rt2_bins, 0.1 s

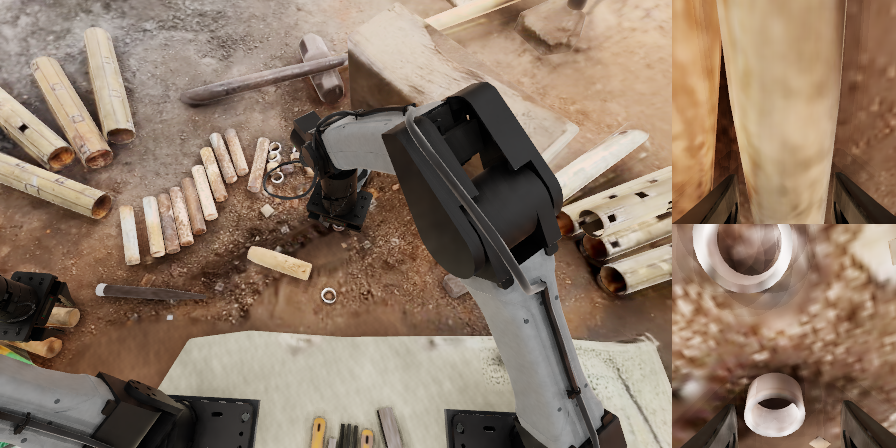R 349 28 14, -3 -1 -100, -29 -96 2, 50. L 149 499 24, -1 -2 -100, 100 -4 -1, 45. Camera 43 13 646, 44 3 -90, 5 -100 -2

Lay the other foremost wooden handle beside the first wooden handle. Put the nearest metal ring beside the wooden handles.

0 128 128 128 128 128 128 124 128 128 128 128 128 128 137
